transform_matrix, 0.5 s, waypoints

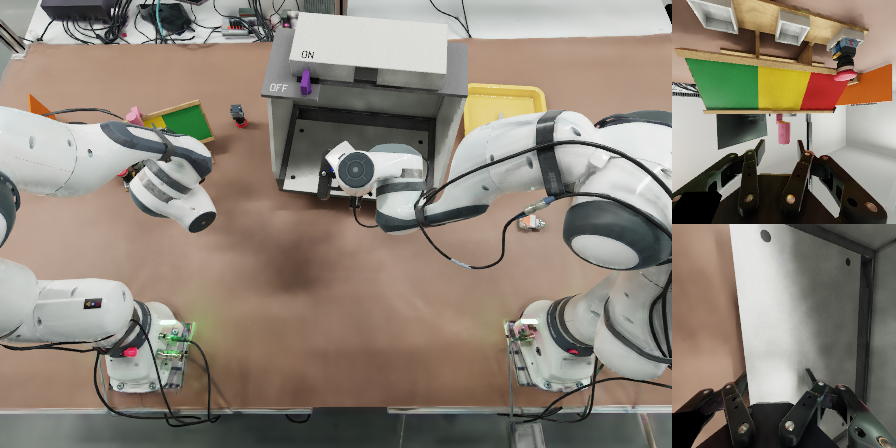R 387 -39 89, 38 -7 -92, 91 -14 38, 83. L 478 531 208, 79 59 -18, -59 80 1, 53. Camera -88 16 1042, 35 1 -94, 0 -100 -1
right matrix: 0.153 0.913 0.377 0.387 0.988 -0.136 -0.071 -0.039 -0.013 0.384 -0.923 0.089; gripper: 0.083
left matrix: -0.146 -0.594 0.791 0.478 -0.100 0.804 0.586 0.531 -0.984 0.007 -0.176 0.208; gripper: 0.053

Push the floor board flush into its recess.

right matrix: 0.133 0.937 0.324 0.410 0.991 -0.125 -0.047 -0.033 -0.003 0.327 -0.945 0.103; gripper: 0.077
left matrix: -0.149 -0.594 0.791 0.478 -0.096 0.805 0.586 0.531 -0.984 0.011 -0.176 0.208
